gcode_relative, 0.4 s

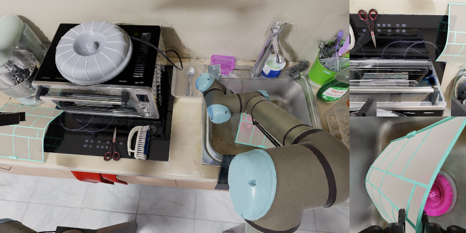R 627 -291 166, -1 -67 -74, -11 74 -67, 18. L 373 452 573, 48 2 -88, 0 100 2, 87. Camera 185 -32 1038, 41 7 -91, 8 -100 -4

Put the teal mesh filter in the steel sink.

T1 G91 G1 X0.8 Y15.8 Z-38.2 A4.4 B-0.5 C-0.1 S5.2
